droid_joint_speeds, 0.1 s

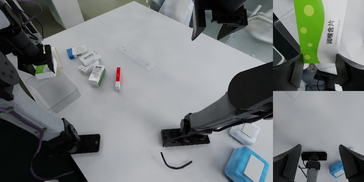R joints -11 85 110 -88 -4 -9, 271 -273 319, 46 -1 -89, -2 -100 0, 87. L joints 24 99 82 -60 -3 9, 299 379 134, 18 14 -97, 28 -96 -9, 66. Camera -83 -2 552, 52 -6 -85, -7 -100 3

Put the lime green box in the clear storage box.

[0.00, 0.00, 0.00, 0.00, 0.00, 0.00, 0.00, 0.13, -0.32, -0.47, 0.27, -0.02, -0.55, 0.32]
